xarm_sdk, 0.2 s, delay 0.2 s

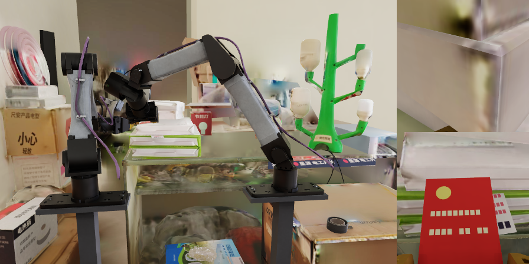R 328 127 169, 83 -11 -54, -8 -99 8, 45. L 466 196 136, 53 -84 -8, -84 -53 3, 0. Camera -711 61 315, 98 -12 -18, -12 -99 0
right.set_servo_cartesian([327.7, 126.9, 169.4, 171.8, -56.6, 2.1])
right.set_gripper_position(412)
left.set_servo_cartesian([466.5, 195.5, 136.2, 158.9, -85.1, -36.7])
left.set_gripper_position(0)

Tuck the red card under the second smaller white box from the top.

right.set_servo_cartesian([346.0, 126.8, 153.9, 178.7, -59.5, -5.2])
right.set_gripper_position(380)
left.set_servo_cartesian([465.8, 192.8, 147.0, 162.8, -85.6, -40.8])
